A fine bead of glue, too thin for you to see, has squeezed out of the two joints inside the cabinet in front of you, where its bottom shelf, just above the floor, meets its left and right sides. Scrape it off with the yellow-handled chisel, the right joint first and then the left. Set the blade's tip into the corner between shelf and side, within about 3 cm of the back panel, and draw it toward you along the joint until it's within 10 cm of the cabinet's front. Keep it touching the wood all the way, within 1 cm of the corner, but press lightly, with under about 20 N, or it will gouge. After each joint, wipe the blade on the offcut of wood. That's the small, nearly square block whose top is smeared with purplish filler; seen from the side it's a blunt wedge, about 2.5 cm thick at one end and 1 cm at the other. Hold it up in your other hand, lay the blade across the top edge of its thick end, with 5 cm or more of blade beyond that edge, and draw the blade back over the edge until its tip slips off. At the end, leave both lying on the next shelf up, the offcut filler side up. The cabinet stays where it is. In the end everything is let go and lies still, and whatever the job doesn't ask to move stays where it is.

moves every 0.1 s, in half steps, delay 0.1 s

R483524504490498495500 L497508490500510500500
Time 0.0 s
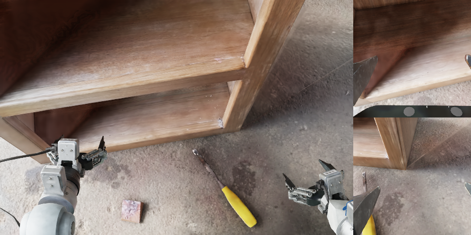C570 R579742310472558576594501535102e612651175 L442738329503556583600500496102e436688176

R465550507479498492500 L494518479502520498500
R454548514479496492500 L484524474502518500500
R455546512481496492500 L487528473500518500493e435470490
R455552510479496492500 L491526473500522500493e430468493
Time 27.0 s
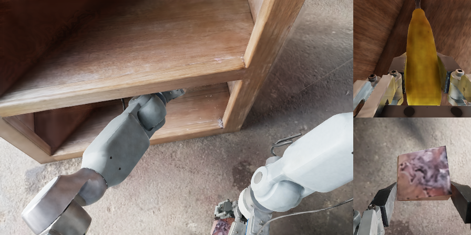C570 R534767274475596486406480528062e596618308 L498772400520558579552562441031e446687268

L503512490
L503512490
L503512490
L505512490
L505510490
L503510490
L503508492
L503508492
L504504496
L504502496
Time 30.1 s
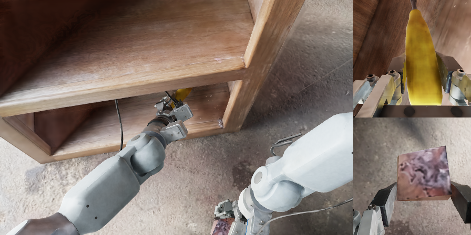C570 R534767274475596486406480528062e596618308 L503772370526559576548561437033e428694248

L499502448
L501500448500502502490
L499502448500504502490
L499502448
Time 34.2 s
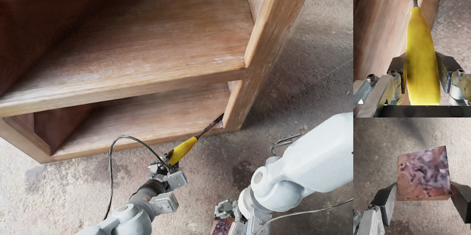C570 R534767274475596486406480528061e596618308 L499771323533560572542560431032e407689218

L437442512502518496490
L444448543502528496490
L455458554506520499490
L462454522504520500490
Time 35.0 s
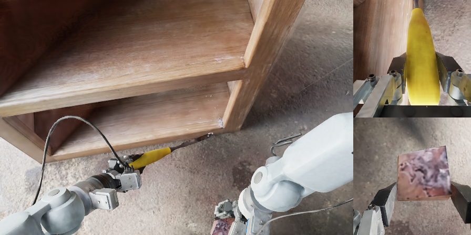C570 R534767274475596486406480528061e596618308 L479761316553565554518554418031e382667220

L472452477500522500490
L474450479502522498490
L477446470500528498490
L474454477500522500490
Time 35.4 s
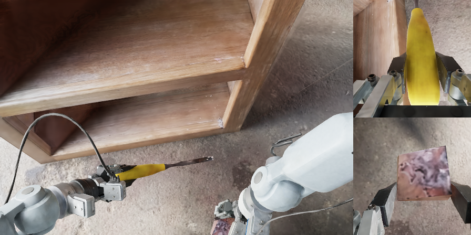C570 R534767274475596486406480528061e596618308 L475756307561567542505551414031e376658218

L478448480502522498490
L477446470500526498490
L476452478500524500490
L476436474500528498490
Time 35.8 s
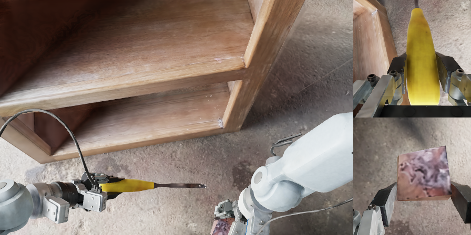C570 R534767274475596486406480528061e596618308 L467749296567570526486546412031e370645217

L472418461498534496490
L470408461499536494490
L482406460497536492490
L520452482500522496490
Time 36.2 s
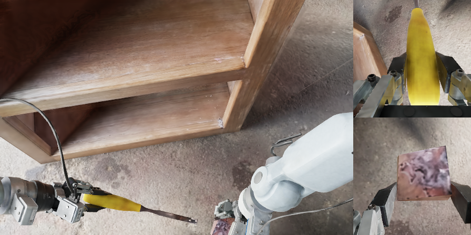C570 R534767274475596486406480528061e596618308 L460735283573568504466541415031e366635216

L558496504506508497490
L566506500505504494490
L562510500
L566518506
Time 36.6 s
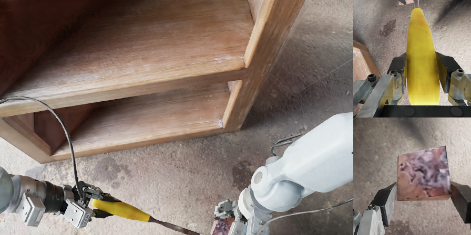C570 R534767274475596486406480528061e596618308 L467735280574568498461541417031e367638218

L566512504
L562512506
L566518506e525560506
L562514504e526556505
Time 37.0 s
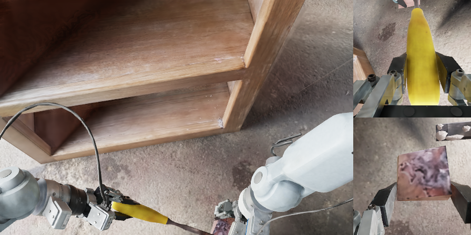C570 R534767274475596486406480528061e596618308 L478740280573568498460541418031e370647220

L551512509
L543510516
L539508512
L533504513
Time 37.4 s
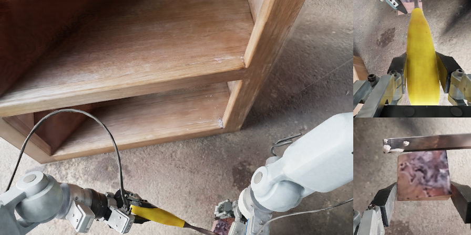C570 R534767274475596486406480528061e596618308 L489746278574568498460541418031e375657221

L527502513
L519496514
L508498519
L504500522
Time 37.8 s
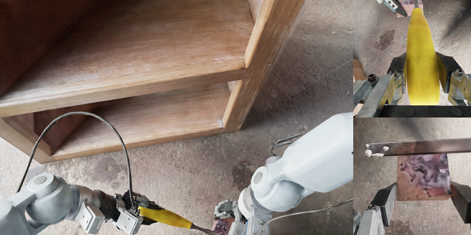C570 R534767274475596486406480528061e596618308 L492748278574568498460540418031e377661222

L502500524
L504498524
L503500526
L504496522
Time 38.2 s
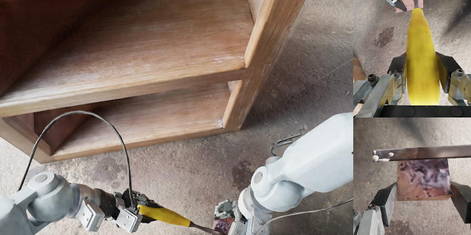C570 R534767274475596486406480528061e596618308 L492751279573568498460540417031e378662223

L504490520
L506488519
L506486517
L506486517
L508486517
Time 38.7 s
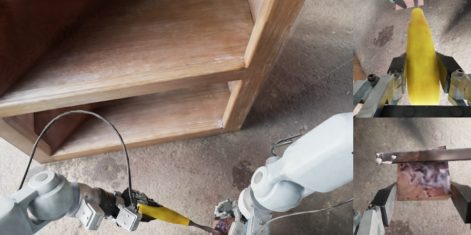C570 R534767274475596486406480528061e596618308 L491752280573568498460540417031e379663223

L505490513
L503492506
L502496504
hold
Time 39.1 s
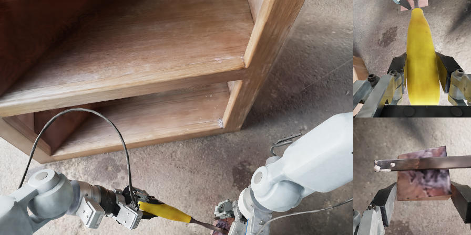C570 R534767274475596486406480528061e596618308 L492750282574567499461542418031e379663223

hold
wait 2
L489504507
L477506514
L464508521
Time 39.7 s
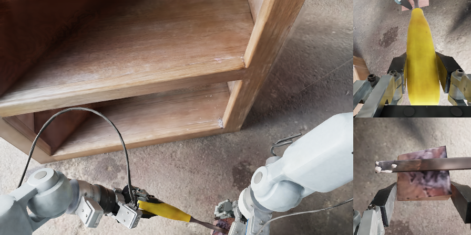C570 R534767274475596486406480528061e596618308 L492750282574567499461543419031e379663223

L460508520
L458508522
L454508522
L454508524
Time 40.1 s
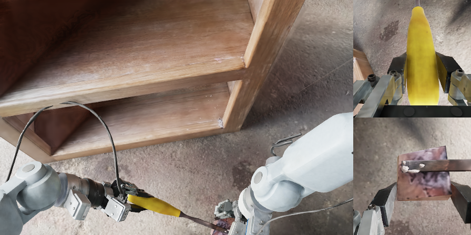C570 R534767274475596486406480528061e596618308 L484751286575566499461543419031e377661224

L454508524
L458508520
L464508519
L471506513
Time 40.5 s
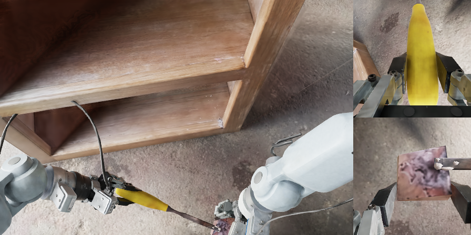C570 R534767274475596486406480528061e596618308 L477752290575566499461543419031e376659225

L481504508
L483504506
L483504508
L481504510
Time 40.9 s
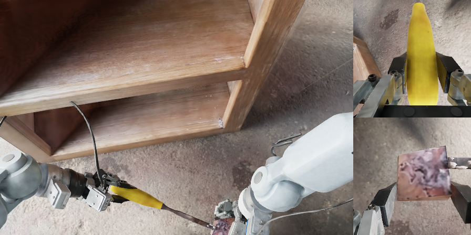C570 R534767274475596486406480528061e596618308 L474752292575567499461543419031e376658225

L483502508
L483502506
L485502507
L490502503
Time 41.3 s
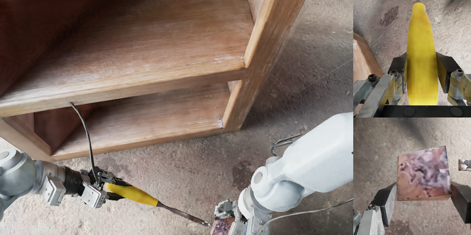C570 R534767274475596486406480528061e596618308 L471753293574567499461543419031e376658225

L496502502
hold
hold
hold
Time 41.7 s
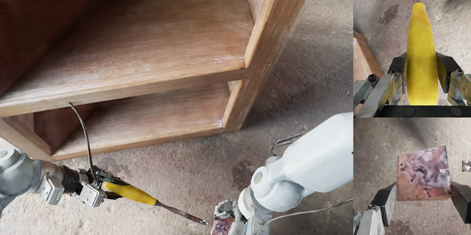C570 R534767274475596486406480528061e596618308 L470753294574567499461543419031e376657226

hold
L473496511
L446490523
L426490535500496500490
L449494525
L471504529495484493490
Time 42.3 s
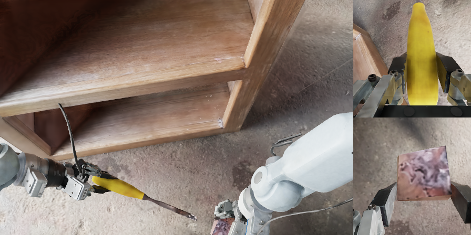C570 R534767274475596486406480528061e596618308 L461751298575566500462543418031e375656226

L484504537491470485490
L486510539491464485490
L491514533489466485490
L497514532490468483490
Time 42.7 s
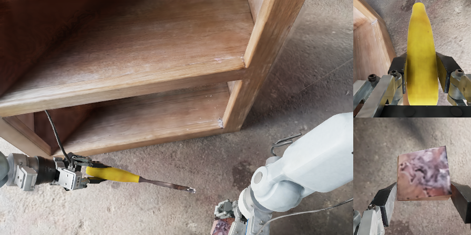C570 R534767274475596486406480528061e596618308 L458751306580558512484541410031e375657225

L497514534492466483490
L495514532491464485490
L497514530490466483490
L499512528490468483490
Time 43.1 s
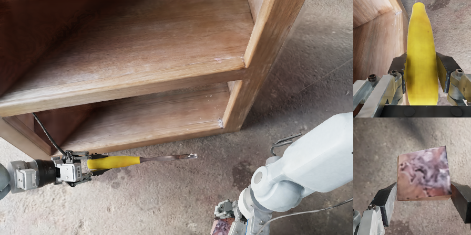C570 R534767274475596486406480528061e596618308 L458752314582549530512536408031e377660222

L497514530490466483490
L497512532492466483490e521530474
L499514530492466483490e523532474
L497512532490466483490
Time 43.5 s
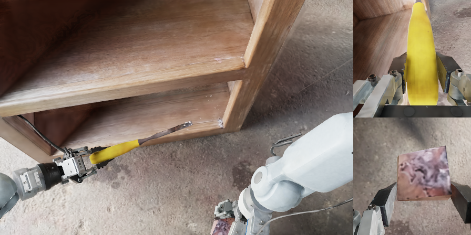C570 R534767274475596486406480528061e596618308 L458754321579540547539527412031e380665219

L495514532490468483490
L493514533492466483490
L491516531492466483490
L491516529490468483490
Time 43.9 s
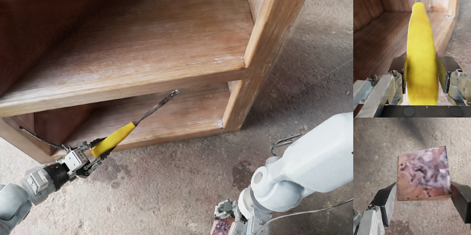C570 R534767274475596486406480528061e596618308 L457755329570533563562515423031e385671216

L489514531490468483490
L489514533492466481490e536536479
L489516531492466481490e540538478
L485516531492466481490
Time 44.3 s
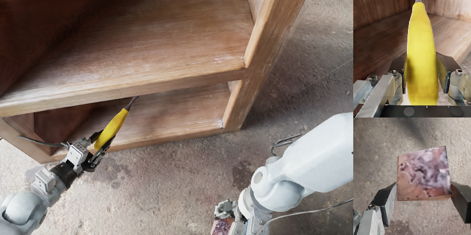C570 R534767274475596486406480528061e596618308 L455758337557529577580501441031e391677213

L483514532492468483490
L483516530492468483490
L485514529492468481490
L485516529492468481490
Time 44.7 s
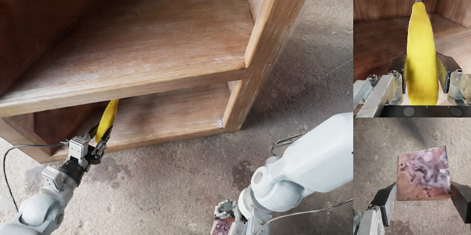C570 R534767274475596486406480528061e596618308 L452760344540527588592486463031e398683211

L485514531492468481490
L485514531492468481490
L485514531492468481490
L485516531492466481490
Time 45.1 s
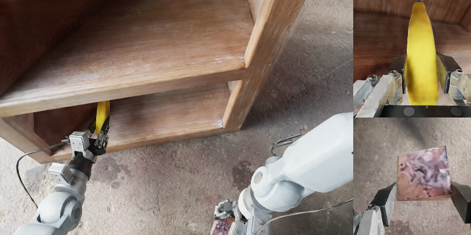C570 R534767274475596486406480528061e596618308 L448763351522528594595471487031e407689210

L485514533492468483490
L487510535492468481490
L484504537492468481490e559526512
L490504537492468481490
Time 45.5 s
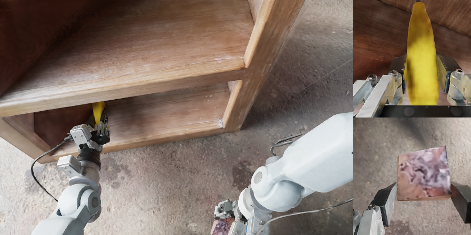C570 R534767274475596486406480528061e596618308 L445765357504532595591460509031e416694212

L488502537492466481490
L492500539492468481490
L494498540492470481490
L496494540492470481490
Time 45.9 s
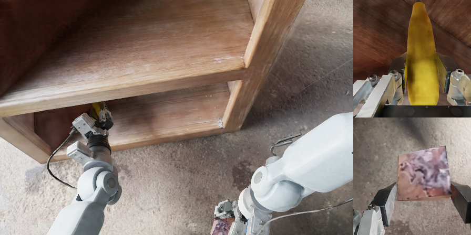C570 R534767274475596486406480528061e596618308 L443767364486539591579449534031e429699216

L496494540492468481490e529504555
L498492540492468481490e522500562
L502486542492470483490
L506486541492470481490
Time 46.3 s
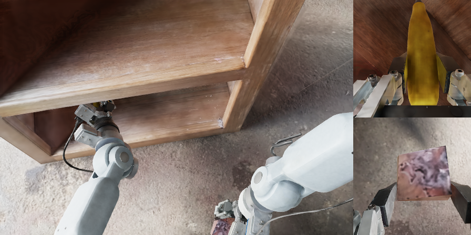C570 R534767274475596486406480528061e596618308 L441766372469550581558442557031e438700228

L500488540494470479490
L480498544494472481490e503484577
L465508547491476485490e484478583
L452512542494492495490
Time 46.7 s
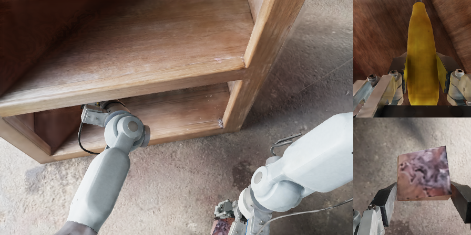C570 R534767274475596486406480528061e596618308 L441766379462559571536438570031e444699240

L455518526
L455526510
L471516507e464490517
L482512504498502500490e462488514
